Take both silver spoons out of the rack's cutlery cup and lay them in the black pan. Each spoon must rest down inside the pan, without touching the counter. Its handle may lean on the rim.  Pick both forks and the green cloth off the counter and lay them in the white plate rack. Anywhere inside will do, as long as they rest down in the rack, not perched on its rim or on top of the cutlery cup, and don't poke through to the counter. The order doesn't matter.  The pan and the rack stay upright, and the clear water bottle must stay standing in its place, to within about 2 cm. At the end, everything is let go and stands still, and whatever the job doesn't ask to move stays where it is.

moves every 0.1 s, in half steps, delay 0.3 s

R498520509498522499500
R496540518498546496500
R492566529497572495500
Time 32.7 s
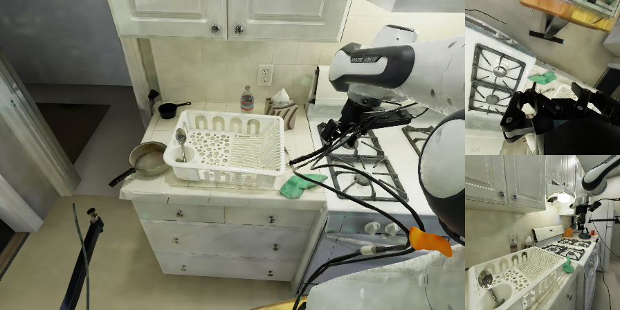C545 R581639399486599494408485464089e574540288

R488584534498586493500
R487592536496594492500
R489594537495598493500
R490592538495600493500
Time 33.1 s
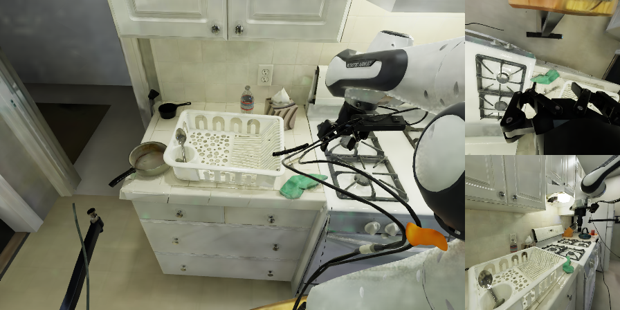C545 R581644401487599496402487486089e573540291

R495590539496602492500
R495590539496602492500
R495590539498602493500
R493590538498602493500
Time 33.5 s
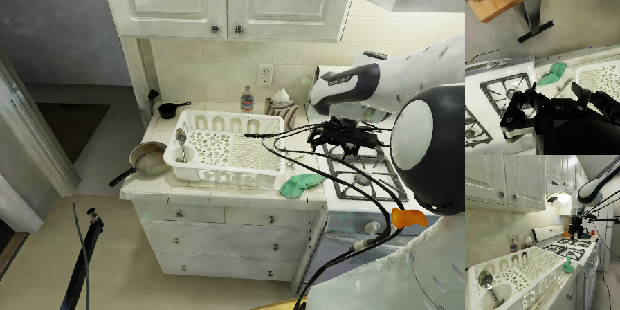C545 R578658406491600499406491533089e571541300

R493590538498602493500
R493586538497598495500
R492582539495594493500
R493566538497576495500
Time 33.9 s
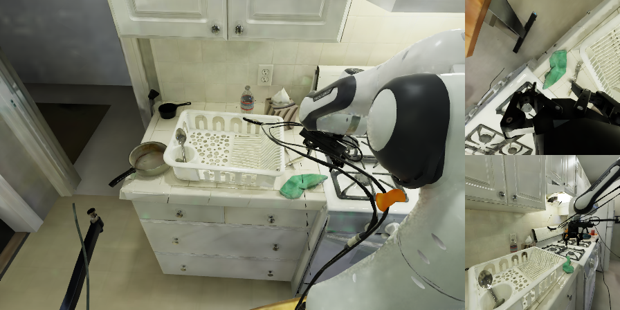C545 R577671411495600501434496575089e569543310

R493554535498562496500
R495536529500544497500
R498524522500534497500
R499512517501522498500
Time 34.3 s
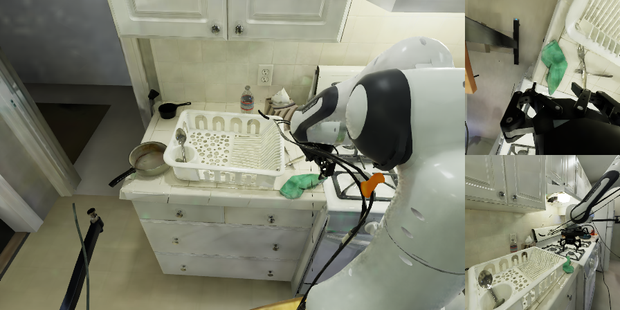C545 R576682415498600500472500596089e567547320

R500504513501512498500
R503500510501508498500
R502500507
R503500505
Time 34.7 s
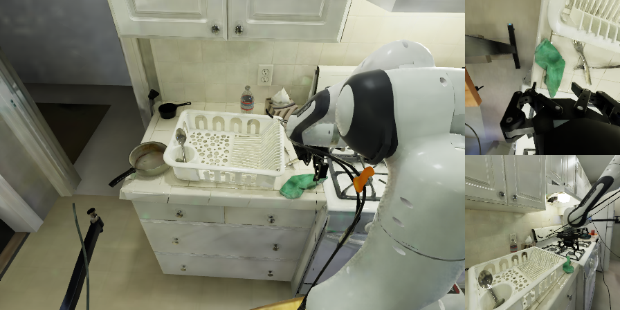C545 R575687417500600499487501599089e566549325

R503500505
R503500505
R502500504
hold
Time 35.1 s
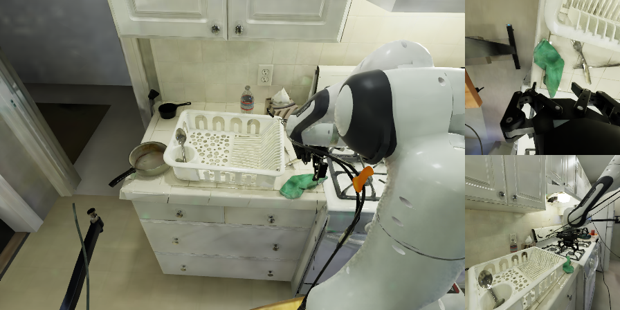C545 R575686418500600499489501599089e566549325

hold
hold
hold
hold
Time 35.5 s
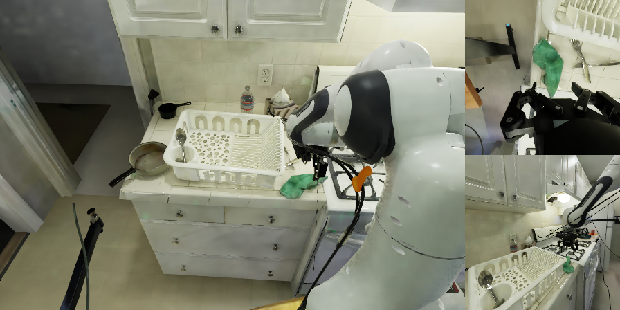C545 R576686418500600500490501600089e565549326

R497530500500504500500
R495560503500508500500
R492586504499512502500
R489602504499512502500
R489588504499510502500
R489570507500508503500
R488544508500508503500
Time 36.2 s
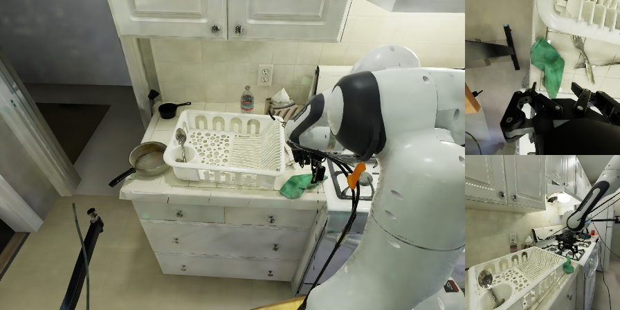C545 R576693419501600500494500600089e564552330

R488526508500506503500
R489510507500504503460
R489502504500502503460
R490500503500502503460
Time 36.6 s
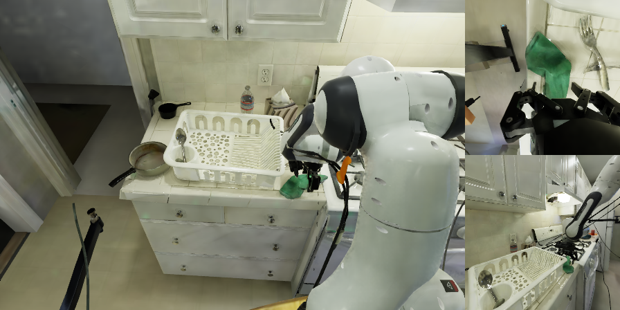C545 R576704419501600499498501600089e563557337

R490500500500502503460
R490500500500500503460
R490500500500500503460
R491500498500500503460
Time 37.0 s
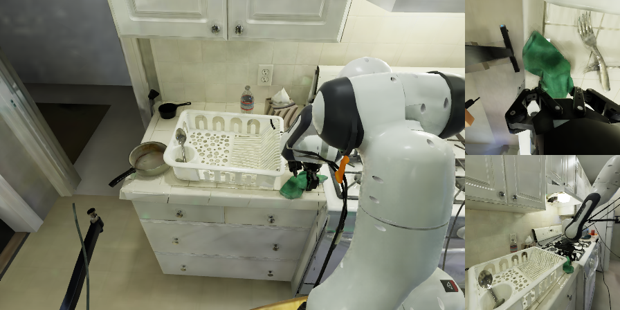C545 R576705420501600499499501600060e563558338

R496500499500500503460
R498500499500500503460
R501500498502500501460
R504500498500500500460
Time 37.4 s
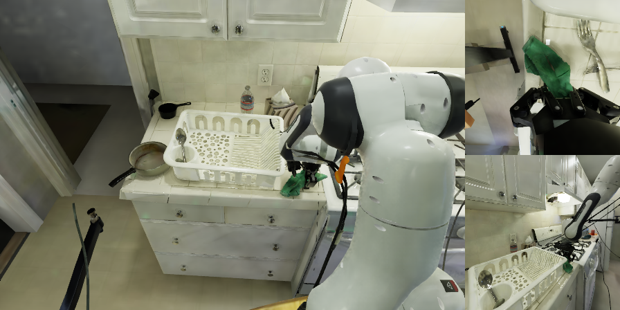C545 R574705420501600499499501600041e562558338

R504500498
hold
hold
hold
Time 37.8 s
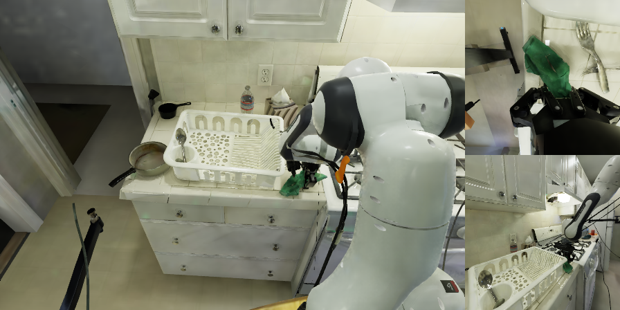C545 R574705420500600500500500600041e563558339

R501476498
R502452497
R502416497
R505386494
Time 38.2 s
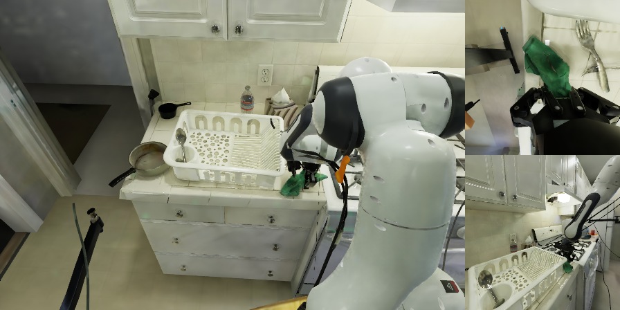C545 R574705420500600500500500600040e563558338

R506382489
R504390485
R502416481
R501440480
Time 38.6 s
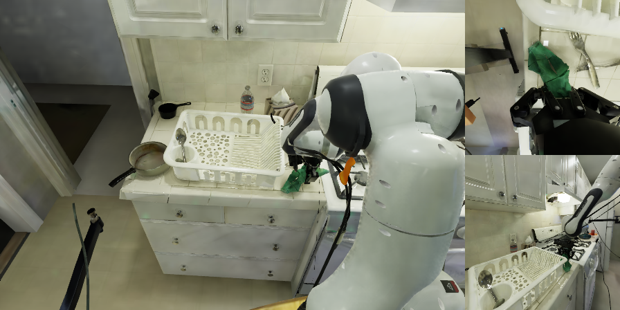C545 R575697421499600501499499600040e564555334

R500460477
R500472477494502498490
R502480478495502496490
R501484480
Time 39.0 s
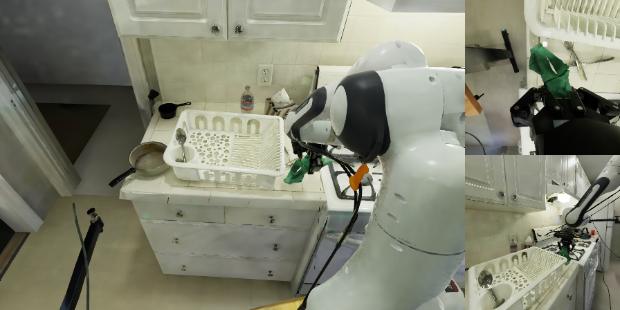C545 R575686422499600502499498600040e565550327

R501486480
R501486480
R502486481
R500486484
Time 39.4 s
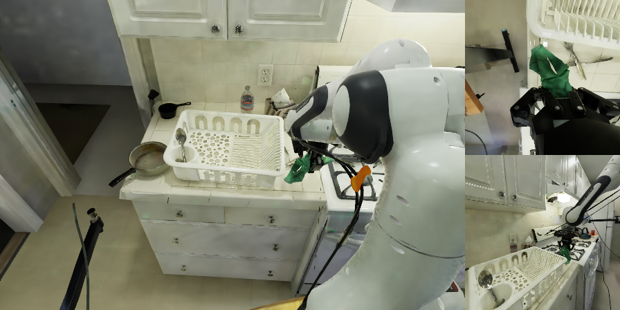C545 R575685422499600502498498600039e565550326

R499488489
R499494494
hold
hold
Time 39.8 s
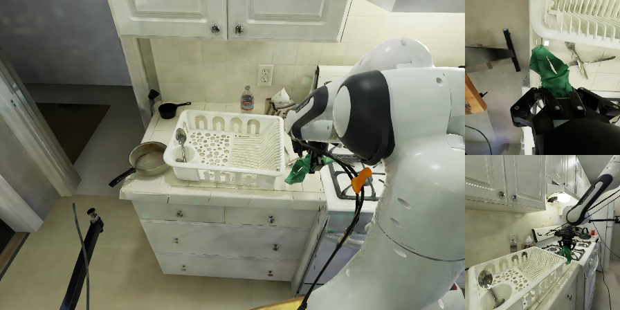C545 R575683420500600500499500600039e565549325

R502504501
R500502503
R500502503
R500502503
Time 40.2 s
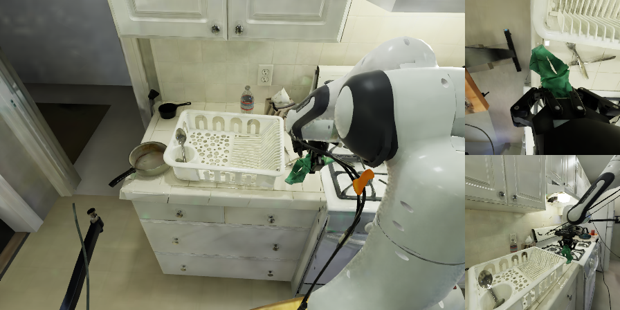C545 R575682419500600500500500600039e565548323

R500502503
R500502503
R500502503
R500502503
R496472512503484500490
R491442521507470501490
R482394532512446501490
R475356539516430502490
R460334545519416502490
R446328549520410501490
R412360553518410499490
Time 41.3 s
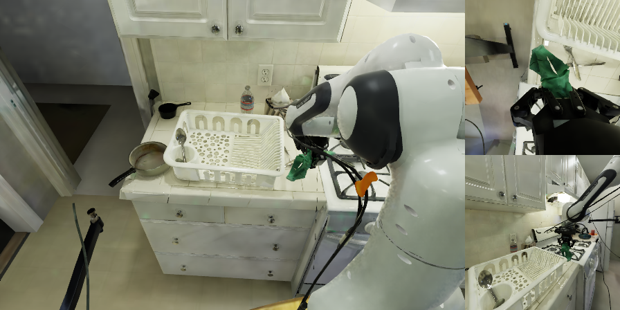C545 R574676423501600503484497599039e565547320

R384394559517414498490
R358448564514426498490
R343490567510438500490
R336520569507448501490
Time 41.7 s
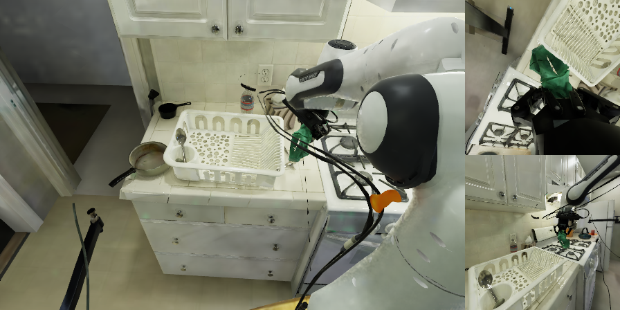C545 R566652431497599514445487582039e566543311

R334538578508454503490
R333544585509458502490
R334546591510460503490
R333544592510460503490
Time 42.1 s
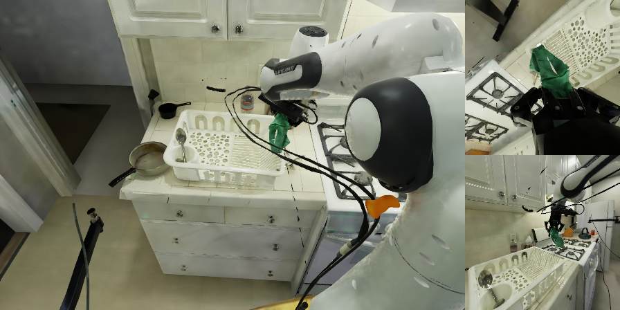C545 R543647437494598518422485561039e562544314

R331542591511460506490
R331546591511460506490
R330548592511460506490
R334562593509462505490
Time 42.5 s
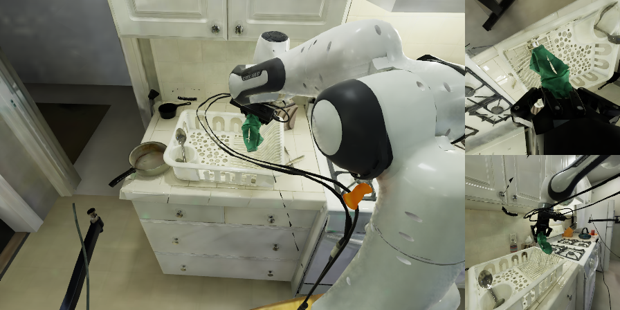C545 R519652445492598520412484544039e555550324

R336574595509464505490
R350596593509470505490
R361616592509474505490
R388638587506482505490
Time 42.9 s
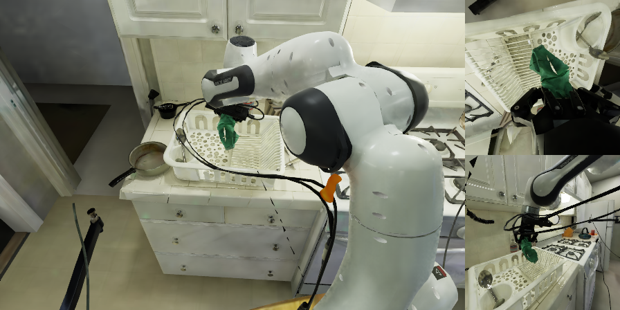C545 R496658454487597521405482526039e546559335

R407652585506488505490
R430640575505492504490
R445622566505494504490
R457588555506496505490
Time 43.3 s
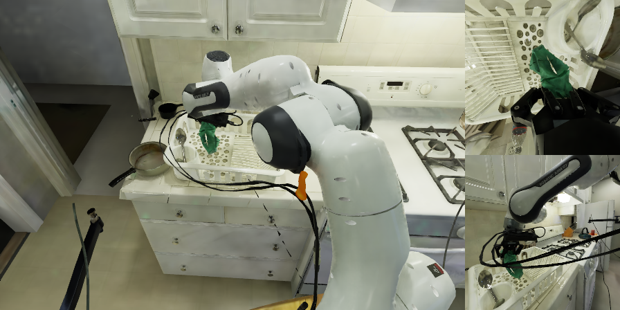C545 R477673462485597521403481515039e537574347

R466560547506496505490
R473538537506496505490
R478526528505496504490
R483518522505498504540
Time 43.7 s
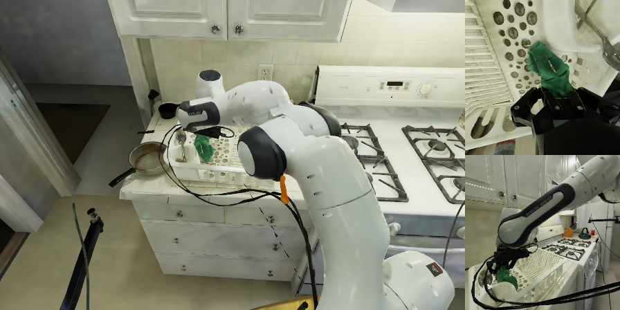C545 R471691468485597521403482514039e532590354

R488514516503498502540
R490512513502498504540
R494510511502498504535
R495510509500498503526
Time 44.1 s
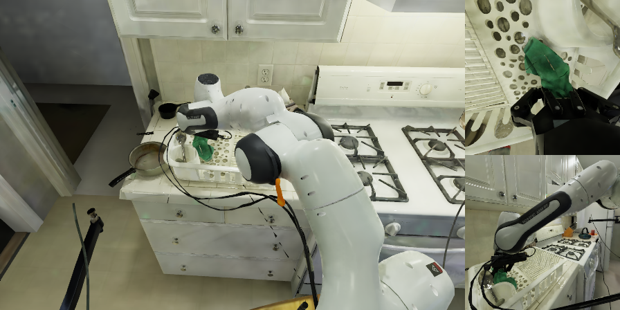C545 R469694471484596522403481513043e531595356

R495512509500498503516
R497512508500498503507
R498510506
R498504503
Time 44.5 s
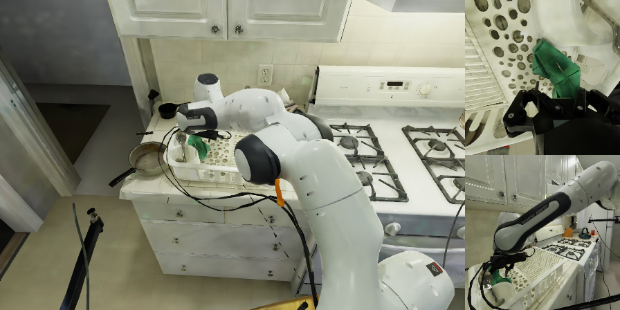C545 R468694472484596523403481513080e531596356

hold
R497496500
R496496499
R497498498
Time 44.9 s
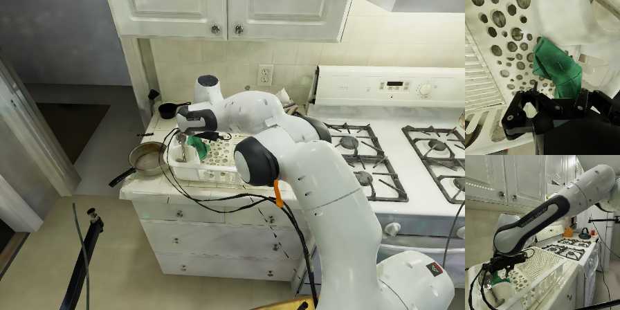C545 R468695472484596523403481512083e531598357

hold
hold
hold
hold
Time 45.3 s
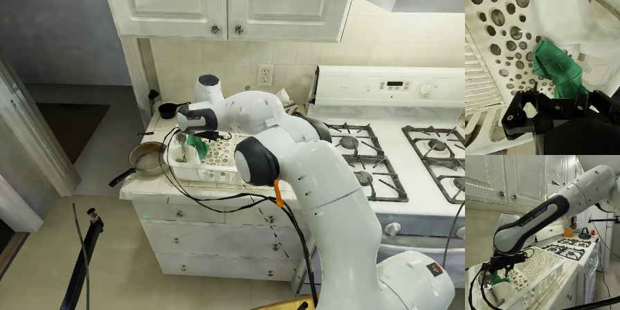C545 R468695473483596523403479512083e531598357

hold
hold
hold
hold
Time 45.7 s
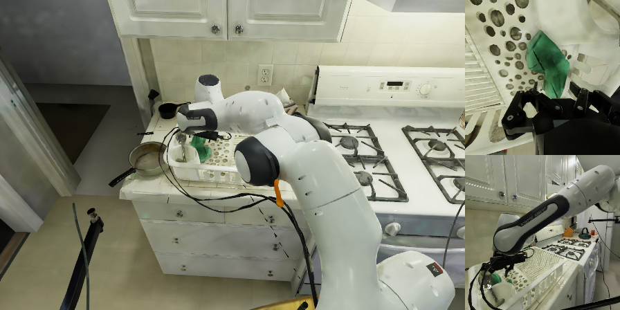C545 R467695473482596522403479512083e531598357

hold
hold
hold
hold
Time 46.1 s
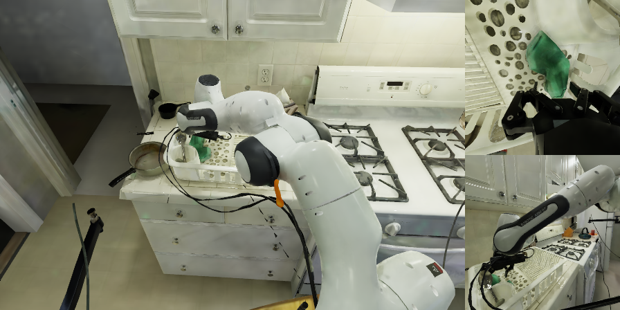C545 R467695473482596523403479512083e531598357

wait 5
R507468491
R515438481
R532394466
R550362453498502499500
R592366442494510498495
R631386435491516495495
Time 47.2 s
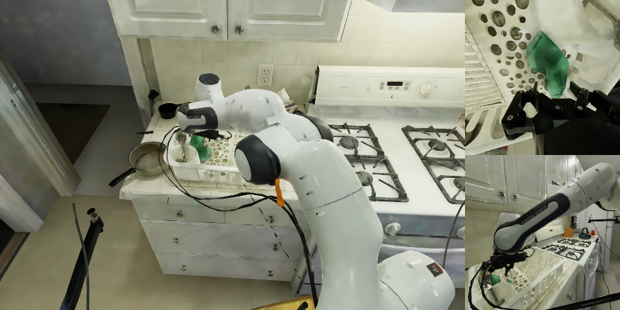C545 R468692472482596523403479512083e532595356

R667430433487522494491
R686464436484528495495
R691486439482530494491
R687492444484532495495
